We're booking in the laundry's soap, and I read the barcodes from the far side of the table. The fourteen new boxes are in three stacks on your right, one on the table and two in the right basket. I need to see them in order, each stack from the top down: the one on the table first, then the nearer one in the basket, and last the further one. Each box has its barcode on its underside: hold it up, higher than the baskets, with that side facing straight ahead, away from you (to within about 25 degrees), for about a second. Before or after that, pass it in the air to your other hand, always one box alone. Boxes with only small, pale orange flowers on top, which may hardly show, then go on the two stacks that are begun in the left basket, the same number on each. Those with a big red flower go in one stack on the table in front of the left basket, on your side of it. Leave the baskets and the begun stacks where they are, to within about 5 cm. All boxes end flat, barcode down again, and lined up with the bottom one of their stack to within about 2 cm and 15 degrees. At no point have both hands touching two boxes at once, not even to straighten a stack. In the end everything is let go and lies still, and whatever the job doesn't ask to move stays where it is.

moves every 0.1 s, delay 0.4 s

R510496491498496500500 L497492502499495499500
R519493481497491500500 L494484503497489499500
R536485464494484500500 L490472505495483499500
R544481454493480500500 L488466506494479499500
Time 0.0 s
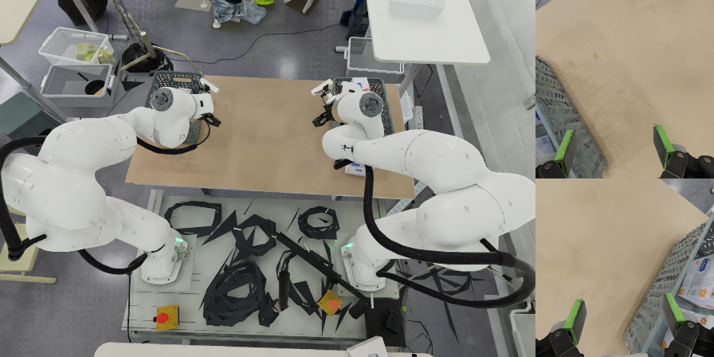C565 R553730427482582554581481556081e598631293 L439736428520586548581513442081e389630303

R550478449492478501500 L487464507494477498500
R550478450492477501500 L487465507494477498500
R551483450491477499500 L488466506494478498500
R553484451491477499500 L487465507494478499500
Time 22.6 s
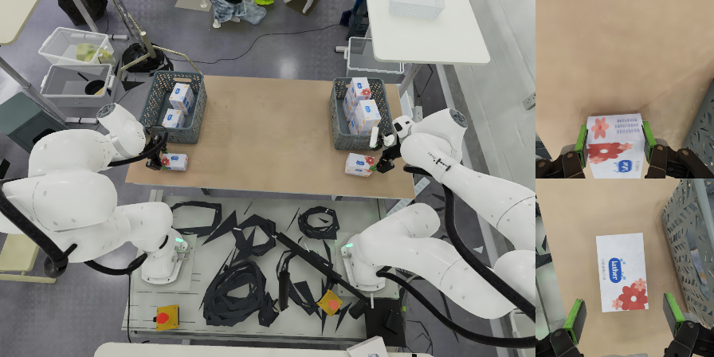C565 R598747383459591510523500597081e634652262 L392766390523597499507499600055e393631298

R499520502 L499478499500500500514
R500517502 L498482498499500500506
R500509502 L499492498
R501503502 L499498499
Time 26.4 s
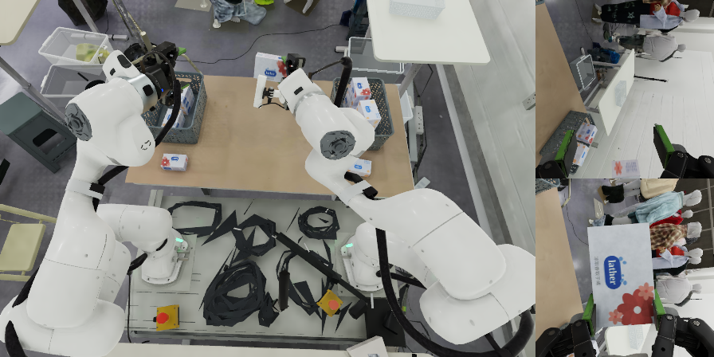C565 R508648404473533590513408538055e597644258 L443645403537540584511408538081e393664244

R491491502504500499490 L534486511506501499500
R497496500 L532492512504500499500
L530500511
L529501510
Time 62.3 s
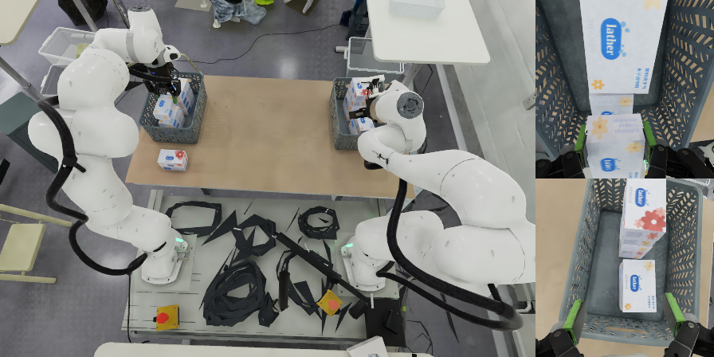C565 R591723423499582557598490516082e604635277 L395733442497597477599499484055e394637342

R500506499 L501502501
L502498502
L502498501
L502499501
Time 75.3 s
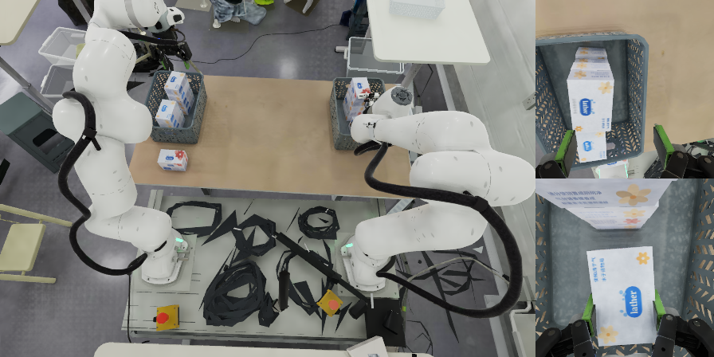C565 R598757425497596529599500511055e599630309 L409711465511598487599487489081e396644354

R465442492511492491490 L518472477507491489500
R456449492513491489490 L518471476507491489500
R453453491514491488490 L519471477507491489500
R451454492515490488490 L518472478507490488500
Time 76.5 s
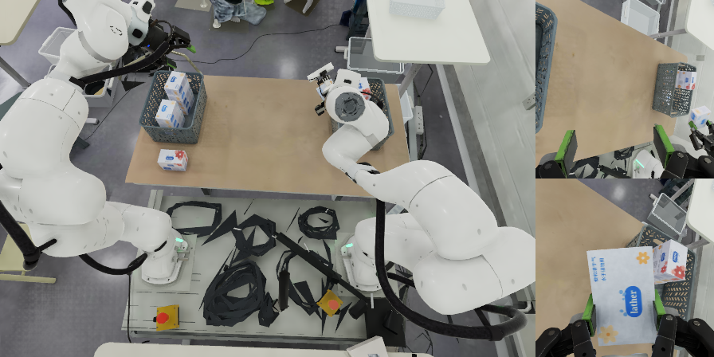C565 R554698419510572568584457534055e594638268 L431673438552581526581443514081e387631302

R450452494516489488490 L518470478506490488500
R450452494516490488490 L519470478507490489500e491516467
R449452493516490488490 L519470478507491489500e492517468
R448452493516489489490 L518470477507491488500
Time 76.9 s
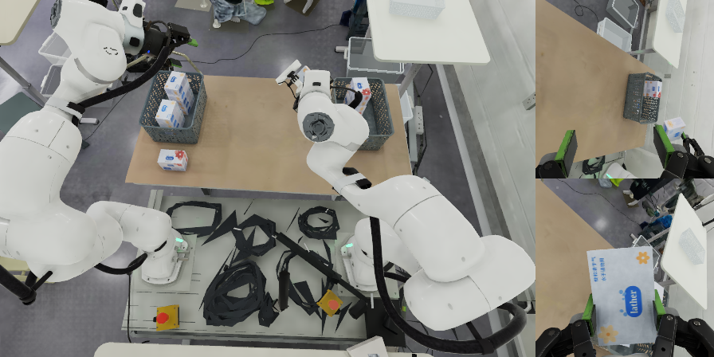C565 R530676416507551585566433534055e588641262 L440659428561567543567428517081e385635283

R449452494515489489490 L516470479507491488500
R452455495515490489490 L518471478507491489500
R453458495514491489490 L518472478506491489500
R466469498510493492490 L522476484505492490500
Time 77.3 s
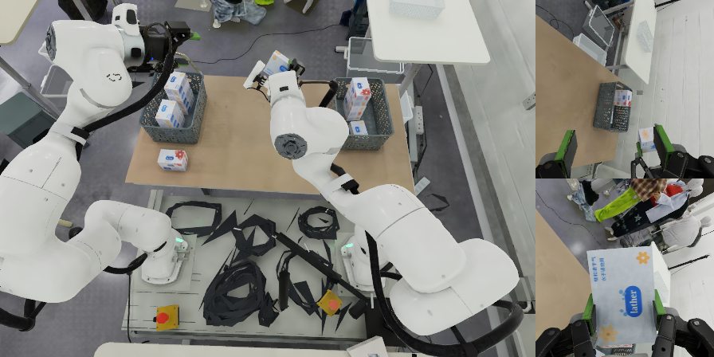C565 R508657412499530595548416527055e581643261 L447645418564551558552416518081e382642269

R477479500506495495490 L527481488505493491500
R490491501503497497490 L531492498504495493500
R496497500 L531499503502496496500
L529505509
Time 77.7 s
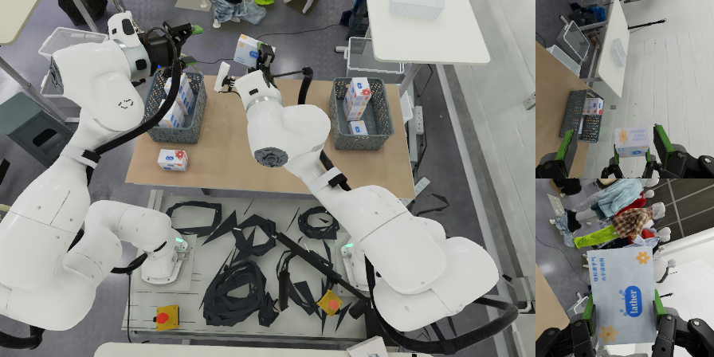C565 R489639410489512599531406515055e574644262 L455633409563535570536408514081e384648259

L528505511
L524505510
L521505509
L511501505
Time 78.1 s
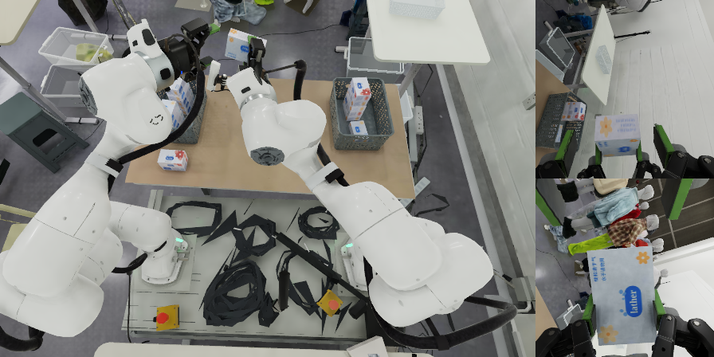C565 R485635410485509599527405512055e573644264 L467631408560527575528405512081e388649258

L503499502
L499498500
hold
Le495499502
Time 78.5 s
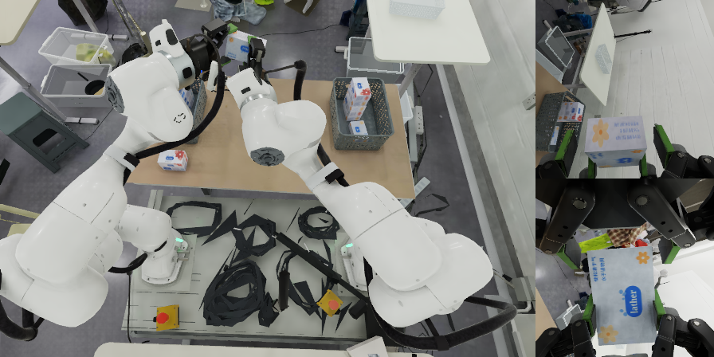C565 R485635410485508599527404512055e572644263 L477633411560527575528405512081e391645263

Le495499502
hold
hold
hold
hold
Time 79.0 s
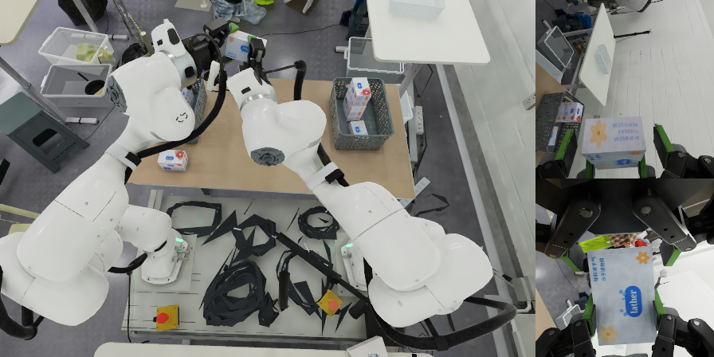C565 R485635410485508599527404512055e572644263 L477633411560527576528405512081e391644264

hold
L500500500500500500460
L499500499500500500460
L499500499500500500460
L499500499500500500460
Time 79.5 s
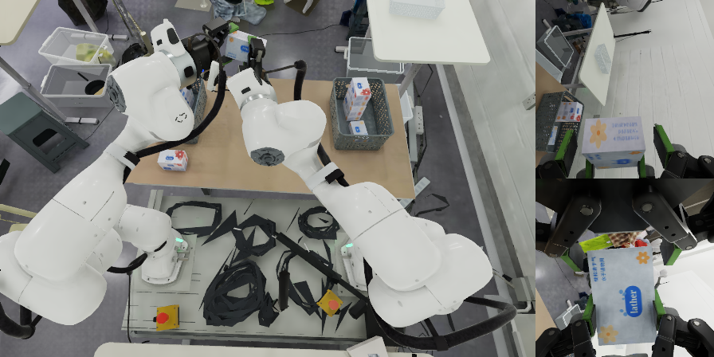C565 R485635410485508599527404512055e572644263 L477633411560527575527405512081e390644264

L499500499500500500460
R498500499 L499500499500500499460
R498500499 L499500499500500499460
L500499500500500500460
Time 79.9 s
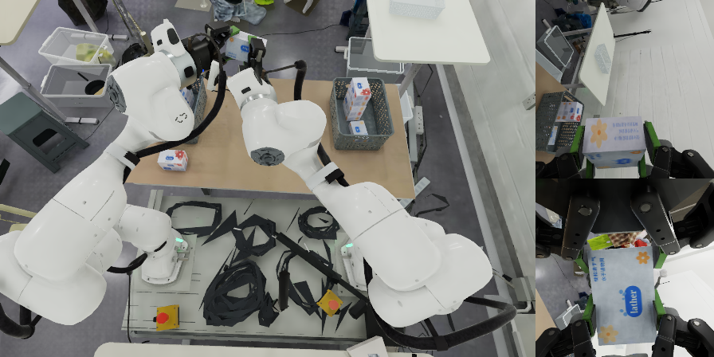C565 R485635410486508599527404512055e572644263 L477633411560527575527405512059e390644264

hold
hold
hold
hold
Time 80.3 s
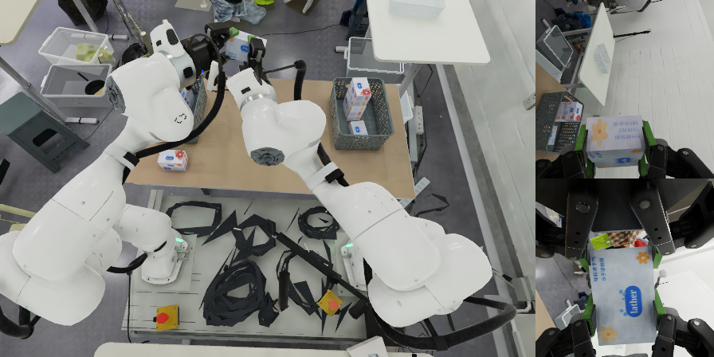C565 R485635410486508599527404512055e572644263 L477633411560527575527404512055e390644264

R500501499499500500526 L500500500
R500501499499500500527
R510503491500500500526 L487497502
R523505485500501500520 L474493505
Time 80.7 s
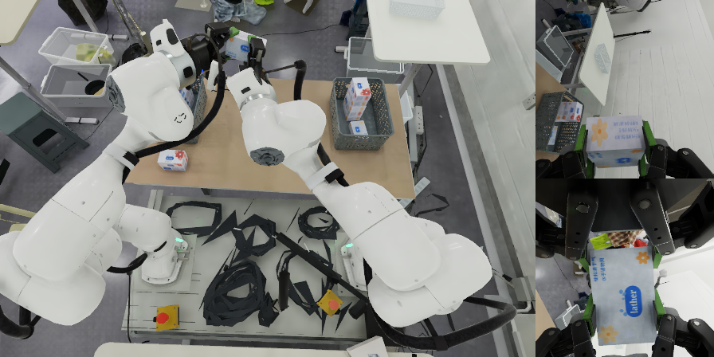C565 R485635410486508599527404512055e572644263 L477633411560527575527405512055e390644264

R545515480497504502511 L454503509496505504490
R556524479493505504500 L445515511492510508490
R561538492487510508500 L446535515487515514490
R559545504483513511500 L456546516484518518490
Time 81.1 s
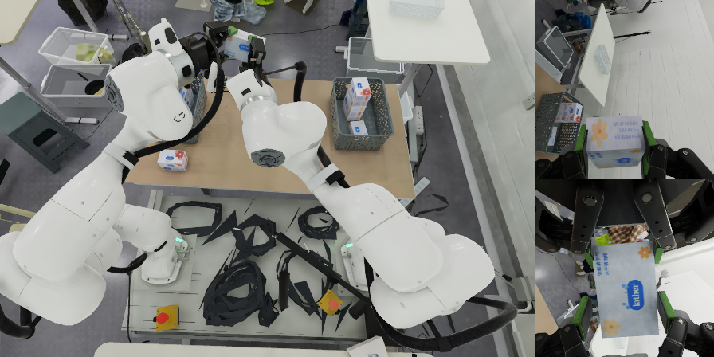C565 R485635409485509598527405513070e573644263 L476632411560527576527404512055e390644264

R555549513481514511500 L463553519482520519490
R553548513482513511500 L460550521482520518490
R554549511481514512500 L459551517482520519490
R554549510481514512500 L461550516482519519490
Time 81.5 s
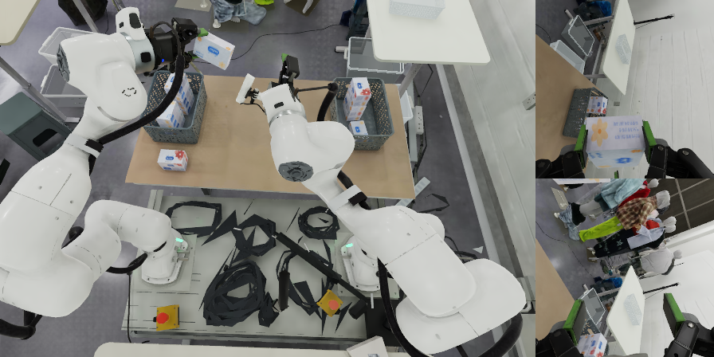C565 R508647402494520598538410521082e587648252 L453641417565545562543412520055e383643268

R553548511481514512500 L461549517482519519490
R553549512481513512500 L459550518482519519490
R552548511481513512500 L459550518482519519490
R552547511481513512500 L459549518482519518490
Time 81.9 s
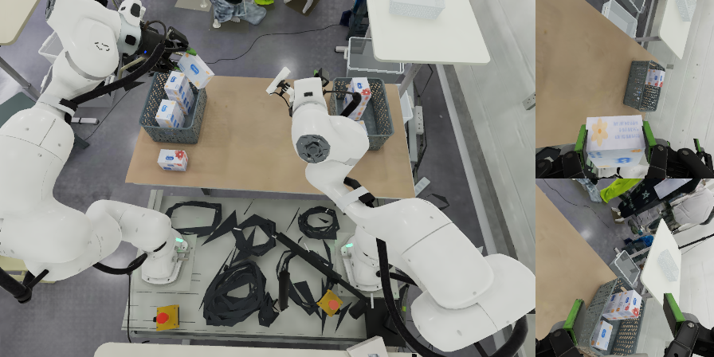C565 R530668407508546588558426533082e594646255 L437664424560575528571434524055e383634289

R552548511481514512500 L458550517482520518490
R551548512482514512500 L457550518482520519490
R552547512482514512500 L460551517482518519490
R552547512482513512500 L461552516483517518490
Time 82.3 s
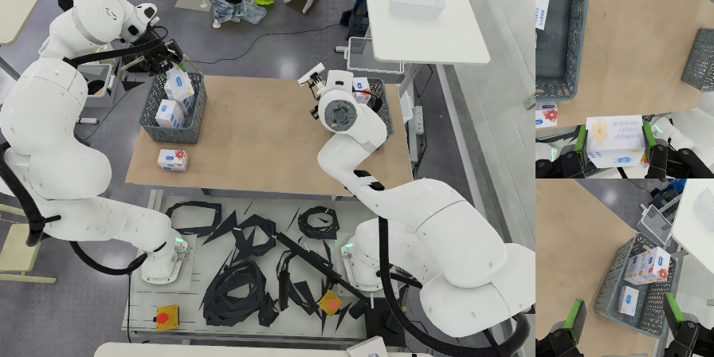C565 R552689411514570570577448537082e598642261 L420686431540591492591461515055e388631318

R551548511482513512500 L470551513487514513490
R549549512482513512500 L477549509491511510490
R542554510484511510500 L488534503496506505490
R536558510487509509500 L495523500499502502490
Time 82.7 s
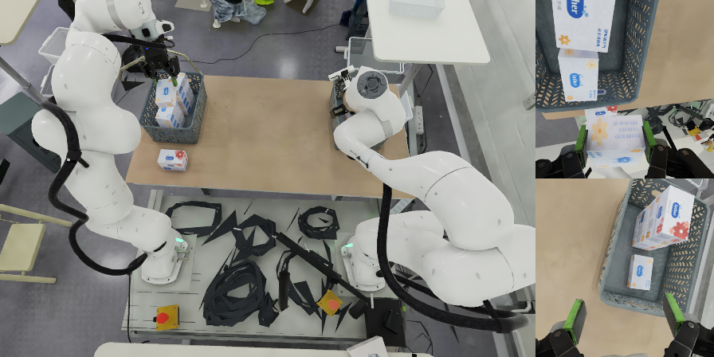C565 R570707415513586549590469530082e599637270 L405705438513593465599486498055e394638344

R525560507492507506500 L499514499
R518560505495505504500 L499514498
R508544502498502502500 L500509498
R504530501 L500504499
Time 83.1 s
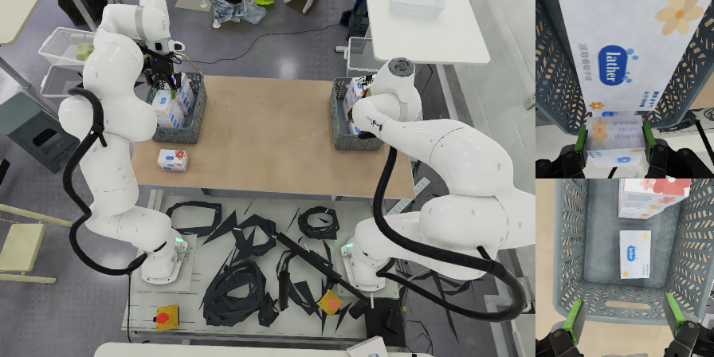C565 R590728418504597523598492518082e599631289 L395725442493587451599500484055e398647359

R503510501
R502503499
R503499500
R502500499
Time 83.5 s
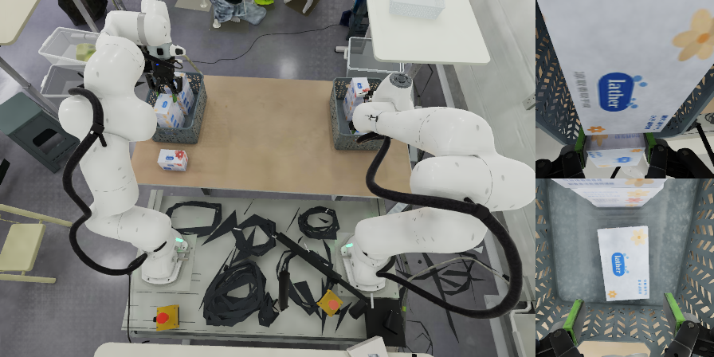C565 R598753420499599514599499511082e598630308 L395731442493587452599499484055e398647360

R502500499
R502500499
R502500499
hold
